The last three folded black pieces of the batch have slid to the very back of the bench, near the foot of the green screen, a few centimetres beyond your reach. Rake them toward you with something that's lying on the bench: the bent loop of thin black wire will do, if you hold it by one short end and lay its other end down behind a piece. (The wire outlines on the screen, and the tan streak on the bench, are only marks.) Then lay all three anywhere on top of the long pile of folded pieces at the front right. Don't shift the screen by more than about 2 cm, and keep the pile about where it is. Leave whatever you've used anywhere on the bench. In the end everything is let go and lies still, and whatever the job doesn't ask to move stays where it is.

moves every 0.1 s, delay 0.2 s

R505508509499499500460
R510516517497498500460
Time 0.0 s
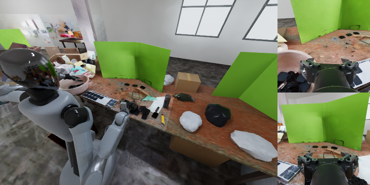C539 R476660425510523597599502489102e436671274 L314665518560557556570498428101e231623393

R519528530495497500460e550488516
R523537539494496499465e562483523
R527544543492495499478
R528544544492496500488
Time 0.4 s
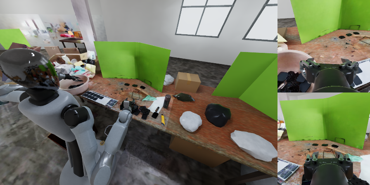C539 R482672438505530595600501495048e452668282 L314665518560557556570498428101e231623393

R529542545493496500500
R528542545493495500500e546486546
R528542545493496499500e541487550
R529542545493496499500
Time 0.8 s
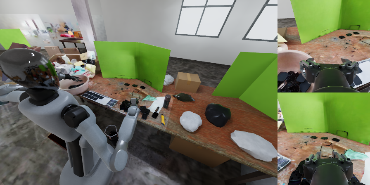C539 R492689456498539592600501502041e470666299 L314665518560557556570498428101e231623393

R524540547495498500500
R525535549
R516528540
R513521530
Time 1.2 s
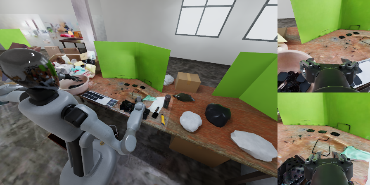C539 R500702472496544589600500505041e477666315 L314665518560557556570498428101e231623393

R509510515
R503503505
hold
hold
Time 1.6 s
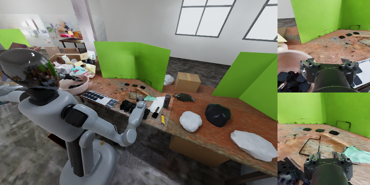C539 R503708479496545589600500504041e477669326 L314665518560557556570498428101e231623393

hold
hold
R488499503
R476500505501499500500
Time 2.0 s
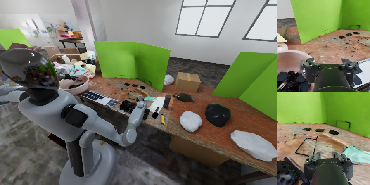C539 R503708479496545589600500504041e476670326 L314665518560557556570498428101e231623393

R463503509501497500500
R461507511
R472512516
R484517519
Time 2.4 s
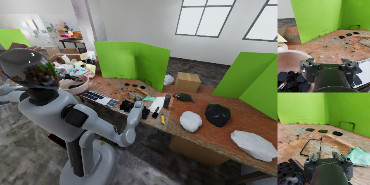C539 R491709483495544590600500506041e474673328 L314665518560557556570498428101e231623393

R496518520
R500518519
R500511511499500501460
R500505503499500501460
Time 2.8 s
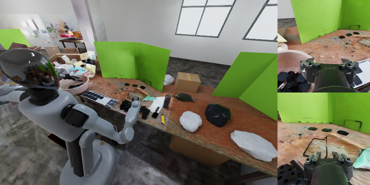C539 R488715490494544590600500506041e472675333 L314665518560557556570498428101e231623393

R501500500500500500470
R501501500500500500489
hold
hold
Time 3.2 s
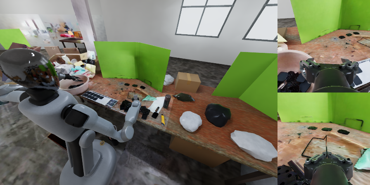C539 R488716491494544590600500507004e471676336 L314665518560557556570498428101e231623393

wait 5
R498488503
R496476507
R490464520500501500496
R487459532500502500496
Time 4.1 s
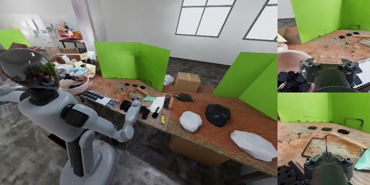C539 R488714492494545589600501507004e471676339 L314665518560557556570498428101e231623393

R476469548498502501496
R471483557496503502496
R469491561495504502496
R472494560495505502496e482487564
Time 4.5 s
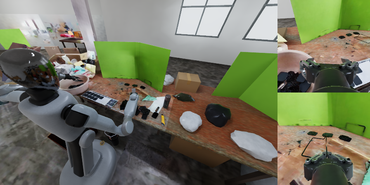C539 R481704508497549587600502502004e469674353 L314665518560557556570498428101e231623393

R473494560495505502496e481480564
R474495559494505501496
R474495558494505502496
R475496556495505502496
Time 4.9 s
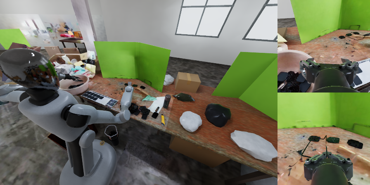C539 R468702535502557582600505494004e458667382 L314665518560557556570498428101e231623393

R483498543496504501496
R488499531497503501496e484465535
R498500514e496477518
R504499504
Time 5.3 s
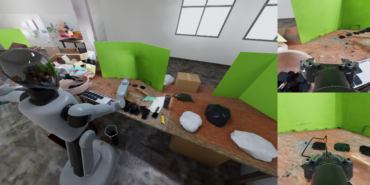C539 R460702550503561579599508490004e449658398 L314665518560557556570498428101e231623393

R502500500
hold
R500498501
R501498501
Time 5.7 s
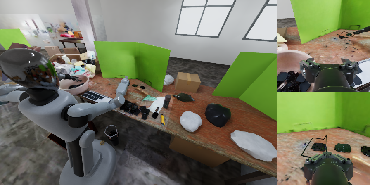C539 R461702551505562579599506489004e448654401 L314665518560557556570498428101e231623393

R500498501
R500497501
R500497501
R500497501
R500497501
R500497501
R500497501
R499505502
R498513503
R497521502499501500496
R496521502
R496512490
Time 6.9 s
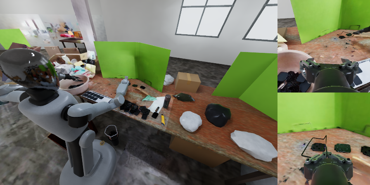C539 R461706552505561579599506488004e448655401 L314665518560557556570498428101e231623393

R496506477500499499496
R494502464501497500496e535525460
R491501459500496500496e538521456
R491500456500495498496
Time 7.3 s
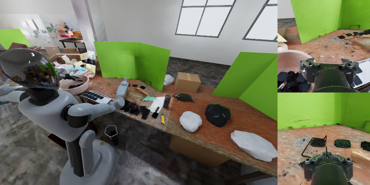C539 R460709544505561579599508488004e451661394 L314665518560557556570498428101e231623393

R486500457500496500496
R488501456500496500496
R490499456501496500496e527506458
R491500455500497500496e529500458
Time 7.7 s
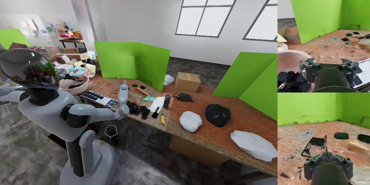C539 R457709525501561579600506494004e464667374 L314665518560557556570498428101e231623393

R492500455500497499496
R489500463500496500496
R491501469500497500496e519493473
R498489488e517484491
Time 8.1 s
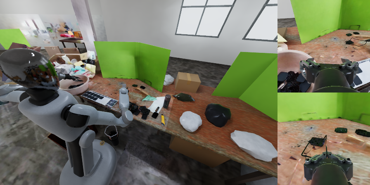C539 R455709510499561579600506497004e472668363 L314665518560557556570498428101e231623393

R503480504
R516475523501502500496
R528482533500505500496
R538492539500507500496e500477535
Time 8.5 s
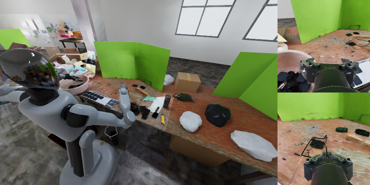C539 R457703510499561579600506497004e476663362 L314665518560557556570498428101e231623393

R543498542500507500496e499473537
R548503542499507499496
R548503543499508500496
R545503541499508500496
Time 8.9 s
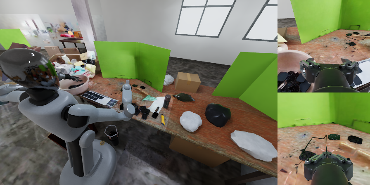C539 R474701529506561579599506487004e473654378 L314665518560557556570498428101e231623393

R545503538499508500496
R536503529499506500496
R529503520499505500496
R517503508499503500496
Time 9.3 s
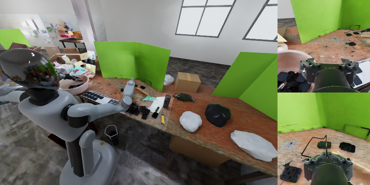C539 R487700542512561579598506480004e467648391 L314665518560557556570498428101e231623393

R507503501
R501502500
R499502500
hold
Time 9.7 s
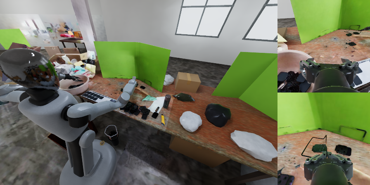C539 R492701544514561578597506477004e463644396 L314665518560557556570498428101e231623393

R498501500
R498501500
R498501500
R499502500
R499502500
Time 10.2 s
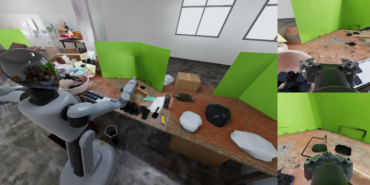C539 R491701544514561578597506478004e462645396 L314665518560557556570498428101e231623393

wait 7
R499509500501500499496
R499517499
R499525497500500498496
R501524498501500498496
R498514487
R496507475500499500496
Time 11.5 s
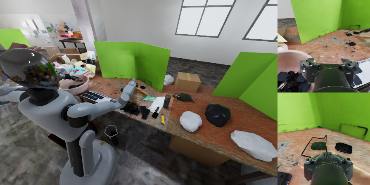C539 R491708544515559579597504478004e463648394 L314665518560557556570498428101e231623393

R494500464500497500496
R489499459500496500496
R485499457500495500496
R485498458500495500496
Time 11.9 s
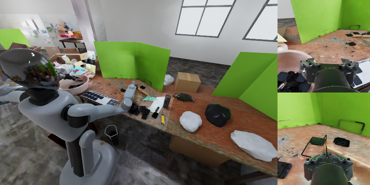C539 R490710531514559579598503480004e471653381 L314665518560557556570498428101e231623393

R486498458500496500496e525500456
R487498457500497501496e524496456
R488499456500496500496
R487500456500496500496
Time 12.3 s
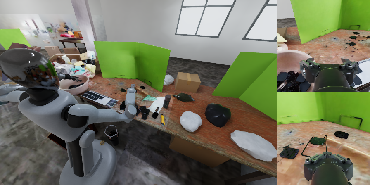C539 R486710514510560580599504484004e480656363 L314665518560557556570498428101e231623393

R489499463500497500496
R491498470501497500496
R497489489
R503480502
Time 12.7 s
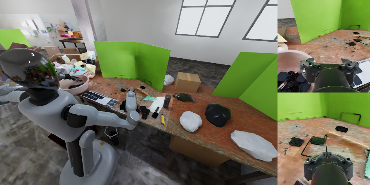C539 R482710499506559580599504489004e486654351 L314665518560557556570498428101e231623393

R515473520500503500496e503486518
R526475529500507500496e500487528
R539486535499510500496
R545495536499512500496
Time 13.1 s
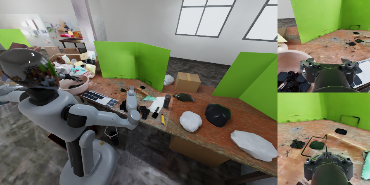C539 R486703504509560580599504486004e486651354 L314665518560557556570498428101e231623393

R548499536499513500496
R549499536499512500496
R547498535498512501496
R546498532498512501496
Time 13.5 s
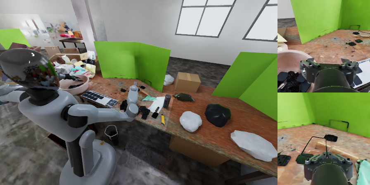C539 R503702519521560577596505471004e481649370 L314665518560557556570498428101e231623393

R536498524499509500496e481481540
R529499516499507500496
R519500506499504499496
R508499502
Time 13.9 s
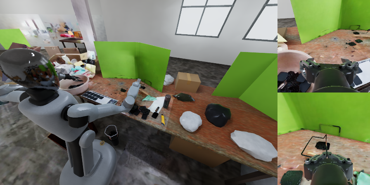C539 R516702530529562573591505459004e474644385 L314665518560557556570498428101e231623393

R503500500
hold
hold
R500498500
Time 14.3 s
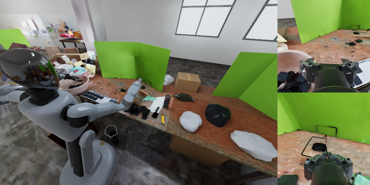C539 R518702530530562572591504458004e472643388 L314665518560557556570498428101e231623393

R500498500
hold
R502499500
R502499500
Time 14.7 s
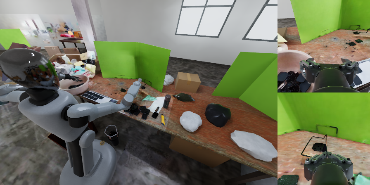C539 R517702530530562572591505458004e472643388 L314665518560557556570498428101e231623393

hold
hold
hold
R500507500
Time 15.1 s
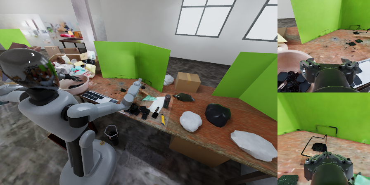C539 R518702530530562572591504458004e472643389 L314665518560557556570498428101e231623393

R500515500498500500496
R500521499
R501521498497500500496
R500512487498499500496
R496505476499497500496
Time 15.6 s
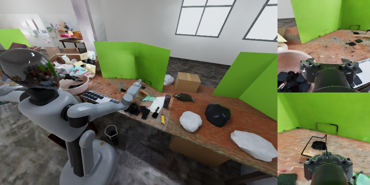C539 R518708531530563571591504458004e472644388 L314665518560557556570498428101e231623393

R493501465500494500496
R488502460500493500496
R484502458500493500496
R483501459500492500496
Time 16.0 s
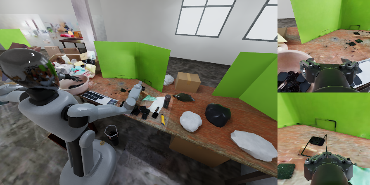C539 R517709518527564572593503463004e479646375 L314665518560557556570498428101e231623393

R484501459500492501496e523491453
R485501458500493501496e521488455
R486502457499493500496
R484503457499492500496
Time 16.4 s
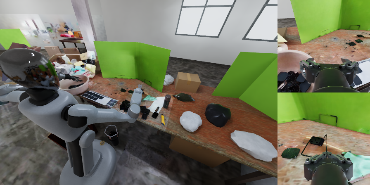C539 R513708501520563575596503472004e489644356 L314665518560557556570498428101e231623393

R487502464500493500496
R490502470500495500496
R494493487
R498484500
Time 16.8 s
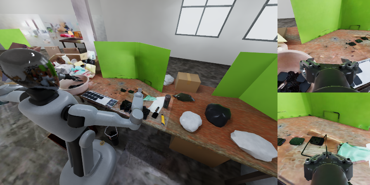C539 R509709487513564576598503480004e493640343 L314665518560557556570498428101e231623393

R501477507
R502476508
R501487504
R500495501
